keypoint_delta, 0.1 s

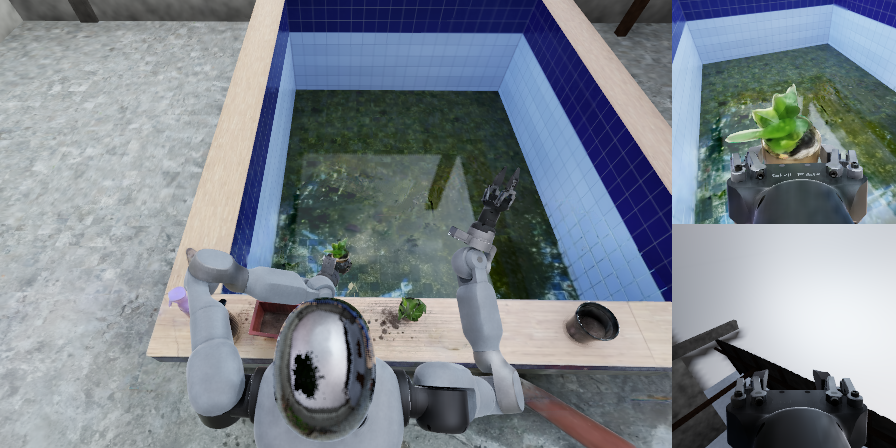R 496 750 696, 36 -65 67, 14 -67 -73, 58. L 13 1235 686, 24 59 77, 95 1 -31, 68. Camera 1330, 0 83 56, 100 1 0

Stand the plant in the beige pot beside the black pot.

R500500500499503503500497497 L581479416495492493580493484
